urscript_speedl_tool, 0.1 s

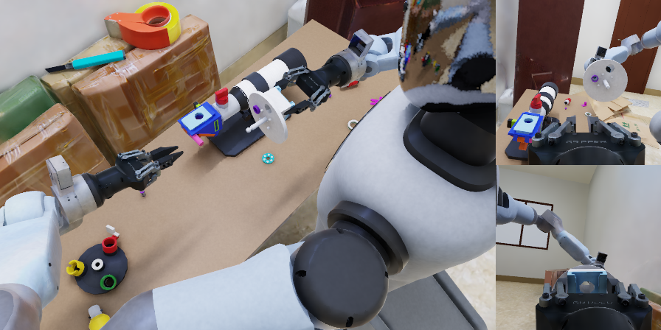R 63 634 529, -76 -16 -63, -62 -11 78, 56. L -150 695 448, 77 21 60, 63 -18 -75, 19. Camera 1415, 0 86 51, 100 0 0

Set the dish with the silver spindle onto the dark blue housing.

speedl(in_tool([-0.018, 0.026, 0.041, -0.02, 0.26, -0.01]), a=5) # right
rq_move(217) # right
speedl(in_tool([0.011, -0.009, 0.000, -0.01, -0.09, 0.17]), a=5) # left
rq_move(209) # left
